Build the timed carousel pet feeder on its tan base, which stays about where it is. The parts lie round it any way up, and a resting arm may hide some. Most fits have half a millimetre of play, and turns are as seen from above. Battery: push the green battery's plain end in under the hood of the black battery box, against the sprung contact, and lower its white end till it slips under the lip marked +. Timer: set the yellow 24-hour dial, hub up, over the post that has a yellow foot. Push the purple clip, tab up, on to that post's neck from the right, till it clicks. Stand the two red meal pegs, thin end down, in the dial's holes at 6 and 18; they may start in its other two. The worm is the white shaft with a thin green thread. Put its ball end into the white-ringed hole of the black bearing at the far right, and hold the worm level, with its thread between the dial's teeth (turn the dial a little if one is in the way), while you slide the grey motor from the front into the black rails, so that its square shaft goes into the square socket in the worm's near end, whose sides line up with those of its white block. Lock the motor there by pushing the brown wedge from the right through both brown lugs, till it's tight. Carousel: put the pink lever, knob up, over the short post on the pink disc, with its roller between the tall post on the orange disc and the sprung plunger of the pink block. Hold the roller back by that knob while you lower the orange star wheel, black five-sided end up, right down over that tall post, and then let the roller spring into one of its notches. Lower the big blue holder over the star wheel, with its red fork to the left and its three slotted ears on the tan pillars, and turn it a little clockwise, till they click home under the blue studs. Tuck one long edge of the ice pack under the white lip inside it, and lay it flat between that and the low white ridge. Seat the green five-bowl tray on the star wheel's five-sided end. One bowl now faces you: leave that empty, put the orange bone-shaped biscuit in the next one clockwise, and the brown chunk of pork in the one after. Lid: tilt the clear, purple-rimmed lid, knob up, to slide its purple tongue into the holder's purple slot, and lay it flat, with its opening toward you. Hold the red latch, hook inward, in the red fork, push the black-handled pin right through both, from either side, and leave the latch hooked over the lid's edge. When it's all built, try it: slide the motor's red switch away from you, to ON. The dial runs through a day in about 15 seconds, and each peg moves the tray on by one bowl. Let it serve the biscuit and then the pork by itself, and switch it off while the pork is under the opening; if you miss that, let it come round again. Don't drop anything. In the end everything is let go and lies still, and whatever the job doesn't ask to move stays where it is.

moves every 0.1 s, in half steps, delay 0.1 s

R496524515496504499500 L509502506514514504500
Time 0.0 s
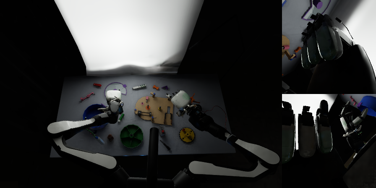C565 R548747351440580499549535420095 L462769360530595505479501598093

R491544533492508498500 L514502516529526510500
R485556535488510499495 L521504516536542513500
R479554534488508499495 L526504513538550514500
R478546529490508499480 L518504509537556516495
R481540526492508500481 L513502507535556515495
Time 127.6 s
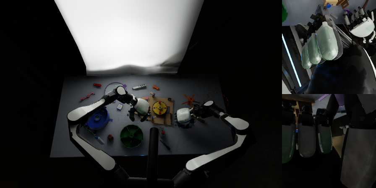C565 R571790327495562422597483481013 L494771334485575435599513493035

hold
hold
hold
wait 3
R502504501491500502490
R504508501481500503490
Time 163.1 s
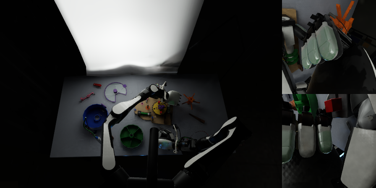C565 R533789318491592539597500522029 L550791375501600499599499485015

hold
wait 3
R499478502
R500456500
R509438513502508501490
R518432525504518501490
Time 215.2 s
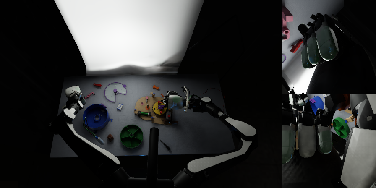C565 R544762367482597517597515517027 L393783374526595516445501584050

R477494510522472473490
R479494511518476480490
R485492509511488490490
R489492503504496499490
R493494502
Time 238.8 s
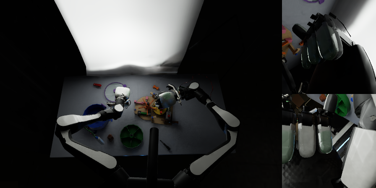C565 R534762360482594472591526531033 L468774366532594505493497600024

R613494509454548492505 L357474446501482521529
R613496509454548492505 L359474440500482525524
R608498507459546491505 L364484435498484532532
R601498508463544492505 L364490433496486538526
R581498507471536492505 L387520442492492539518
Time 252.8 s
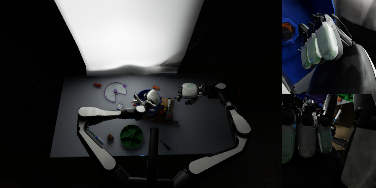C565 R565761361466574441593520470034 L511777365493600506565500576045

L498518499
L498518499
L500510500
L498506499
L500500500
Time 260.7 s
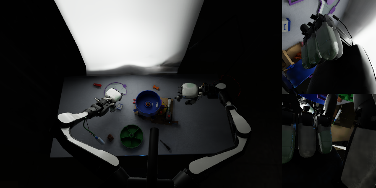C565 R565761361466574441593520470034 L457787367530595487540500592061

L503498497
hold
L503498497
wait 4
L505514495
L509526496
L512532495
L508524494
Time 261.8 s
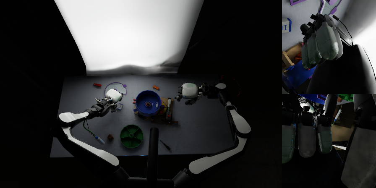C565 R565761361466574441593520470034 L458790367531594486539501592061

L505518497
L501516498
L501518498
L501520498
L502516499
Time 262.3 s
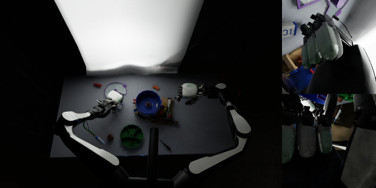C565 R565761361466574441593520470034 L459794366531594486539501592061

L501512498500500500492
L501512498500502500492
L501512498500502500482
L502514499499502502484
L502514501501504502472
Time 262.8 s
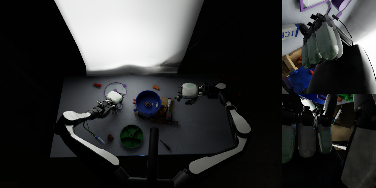C565 R565761361466574441593520470034 L459794366533593486537501593055

L504514501501504502476
L504514501501504502479
L504514501501504504483
L504514501501504504485
L504514501501504504486
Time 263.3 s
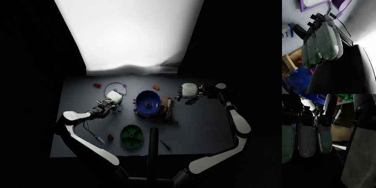C565 R565761361466574441593520470034 L459794366533593486537501593044

L504514501501504502486
L504514501
L504514501
L504512501
L504512501
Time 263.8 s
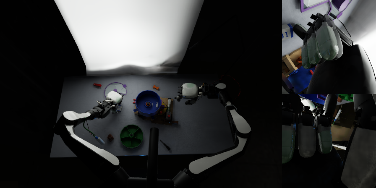C565 R565761361466574441593520470034 L459794366533593485537501593044

L504514501
L504514501
L504512501
L504512501
L504514501
L504488501
L504462501
L504434499497506503490
L502418499495508505490
L509412496494510509490
L519412492493508513490
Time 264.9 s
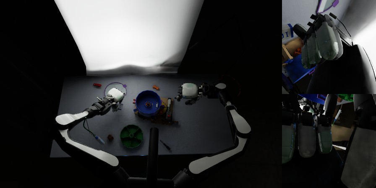C565 R565761361466574441593520470034 L461781366529594480544505590043

L534418482495504511490
L526444486500498508490
L525442492510496517490
L554426491517488521490
L588414488523484516490
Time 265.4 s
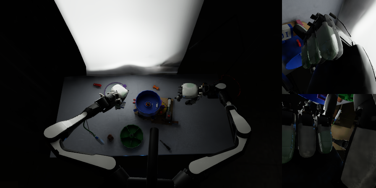C565 R565761361466574441593520470034 L470764363523596481537509592043

L613434488522486512490
L631450491521484508490
L639474499514488508490
L646488501509492506490
L642508504502490509490
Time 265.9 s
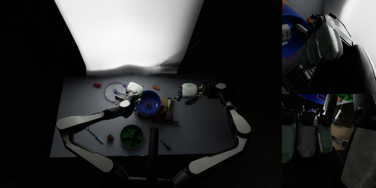C565 R565761361466574441593520470034 L497754363518598497522499598042

L628520507499486512490
L593540502497490510490
L563554496498494506490
L531566494497496505490
L517566498
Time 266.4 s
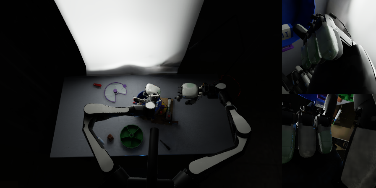C565 R565761361466574441593520470034 L516763363513599498514501599042

L513560499
L511552499
L509530498
L504512499
hold
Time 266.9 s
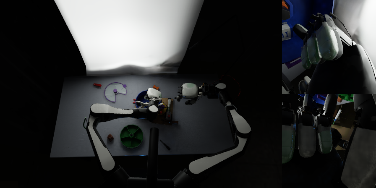C565 R565761361466574441593520470034 L518773363511599497513502599042

hold
hold
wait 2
L501502504499506496490
L502504507498510491490
L499504512498512491490
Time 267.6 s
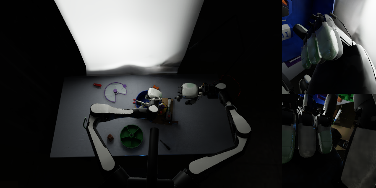C565 R565761361466574441593520470034 L520773363515599496517501598042

L495506513498512493490
L497506512498512493490
L497506510498510493490
L494504507499504496490
L493502504
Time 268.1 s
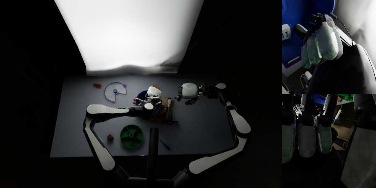C565 R565761361466574441593520470034 L520774365520598493526502597042

L493500502
hold
hold
hold
hold
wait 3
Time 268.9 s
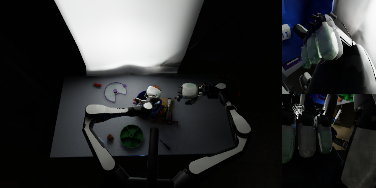C565 R565761361466574441593520470035 L519774366520598493525501597042

hold
L498506499
L497510497
L497514497500502500490
L498516499
L500516500501500498490
L500516500501500496490
L500500500500500500490
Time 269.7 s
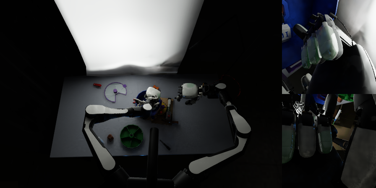C565 R565761361466574441593520470035 L519776366521598495526500597042

L500500500500500500490
hold
hold
hold
hold
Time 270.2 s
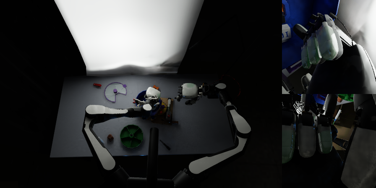C565 R565761361466574441593520470035 L519776365522597494526500597042

L499504502498500499490
L497508503497500497490
L497512503
L500500500500500500490
L500500500
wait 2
L500502500500500500514
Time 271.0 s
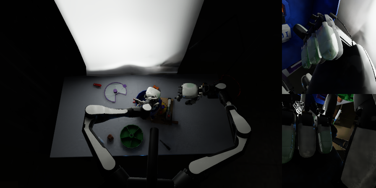C565 R565761361466574441593520470035 L519776366522597494526499596042

hold
L499500502500500500496
L499502502500500500492
L499502502500500500494
hold
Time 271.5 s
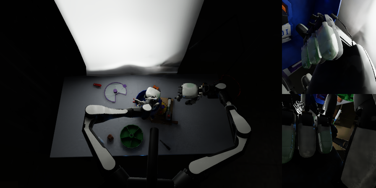C565 R565761361466574441593520470035 L519776365522597494526500597042

hold
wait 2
L501502498501500498504
L499502496
L498502491500502500507
L497502487498502501507
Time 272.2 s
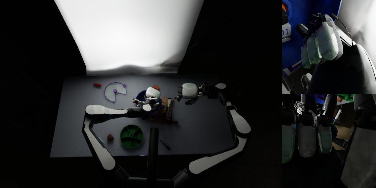C565 R565761361466574441593520470035 L519777365523597495526499597041

L497500487499500502507
L501500488500500500506
L500500492500500500505
L501500496500502500505
L501500498500502500505
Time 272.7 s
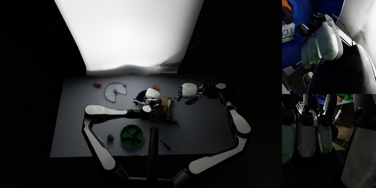C565 R565761361466574441593520470035 L519777363522597494526500597044

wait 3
L501504498
L503508497
L503510497
L503510497
L503508497498500499493
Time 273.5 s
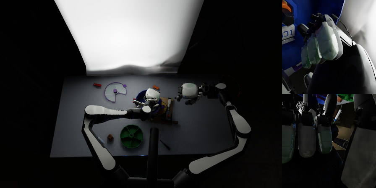C565 R565761361466574441593520470035 L518778364522597495526499596045

L503506497498500499493
L503504497
L503504495
L503504495
L503504495
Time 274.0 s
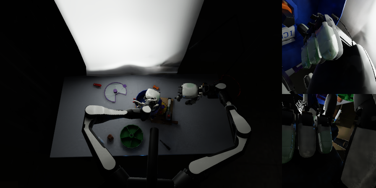C565 R565761361466574441593520470035 L518778364522597495526499597043

L503504495
L503504495498500499486
L503504497498500499486
L503502497498500499490
L503502497498500499490
L503502497500500500490
L503502497
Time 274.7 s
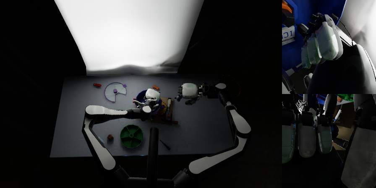C565 R565761361466574441593520470035 L519778364522597495526499597041

L503502497
L501502496
L501502496
L501502496
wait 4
L502502499
L502500501
L504500499
L509502498
L511502497
L512502495
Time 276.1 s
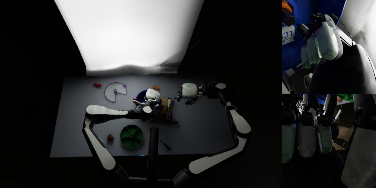C565 R565761361466574441593520470035 L519778364522598496525498597041

L511502497
L511502497
L511502497
L511502497
L511502497
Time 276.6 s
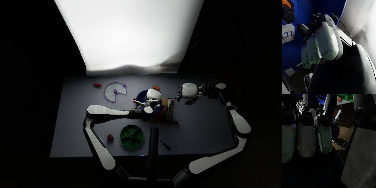C565 R565761361466574441593520470035 L520778364521598496525498597041

L511502497
L500500500500500500490
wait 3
L502500501
L506500500
L509500498
L511502499
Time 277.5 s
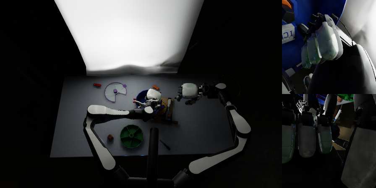C565 R565761361466574441593520470035 L520778364521598497524498597041

L511502499
L511500499
L509500498
L509500498
L509500498
L509500498
L509502498
L511502499
L509500498499502498514
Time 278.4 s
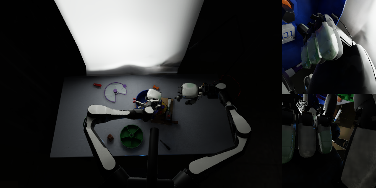C565 R565761361466574441593520470035 L520778364520598497524498597041

L509500498499502498506
L509502498
L509500498
L511500499
L509500498
L504500499501500498508
L500498500500500500508
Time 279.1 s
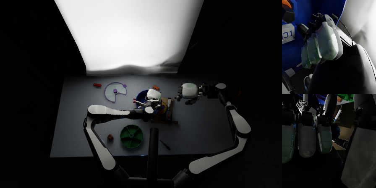C565 R565761361466574441593520470035 L520778364520598497524498597042

L500498500500500500506
L502498501500500500506
L501498502500500500505
L501498502500500500505
L498482501500500500505
L496466501500500500505
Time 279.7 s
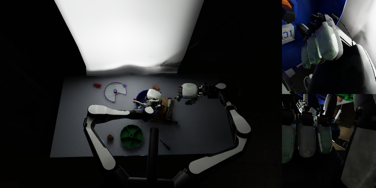C565 R565761361466574441593520470035 L520778363519598496524499597044

L489438503
L483416508
L481412508503504495500
L477422508506508493500
L475444500511526490500
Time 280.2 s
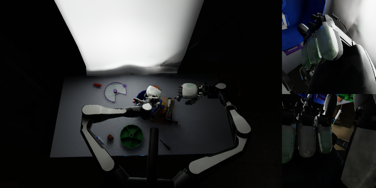C565 R565761361466574441593520470035 L518765362520598495528499596045

L477458492518546488500
L470470480519558491500
L461476473520562493500
L455480467520564495500
L452484463521566497500
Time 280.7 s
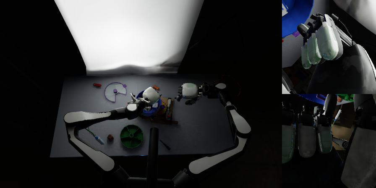C565 R565761361466574441593520470035 L514757355525597496571484568045

L449492458518566501500
L446500455517566505500
L442514452516566508500
L437524455517566513500
L437536448511566515500
